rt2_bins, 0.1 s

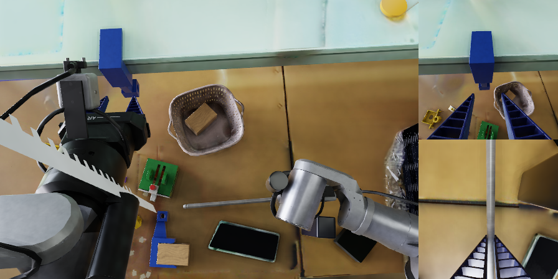R 300 -202 54, 3 -17 -99, -100 -8 -2, 12. L 441 152 436, 83 1 -56, 3 -100 3, 45. Camera 253 2 924, 24 0 -97, 0 -100 0

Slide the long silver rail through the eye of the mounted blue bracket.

0 134 133 132 131 126 138 255 121 124 119 125 136 124 171
